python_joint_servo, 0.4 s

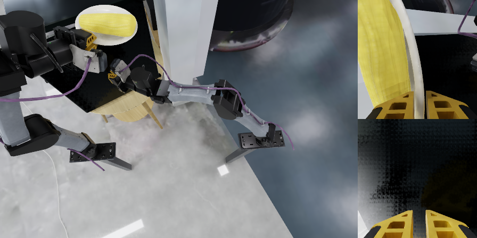R joints 69 139 118 15 11 1, 274 249 242, 52 85 -11, 85 -52 1, 8. L joints -49 85 143 -88 -10 78, 205 211 518, 70 -53 -48, -45 19 -87, 7. Camera -197 2 978, 33 -2 -95, -7 -100 -1
right.servo_j([1.213, 2.430, 2.054, 0.259, 0.194, 0.017])
right.gripper.move(0.008)
left.servo_j([-0.856, 1.475, 2.496, -1.530, -0.182, 1.355])
left.gripper.move(0.007)

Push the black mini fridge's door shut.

right.servo_j([1.190, 2.500, 2.181, 0.218, 0.213, 0.019])
right.gripper.move(0.007)
left.gripper.move(0.000)
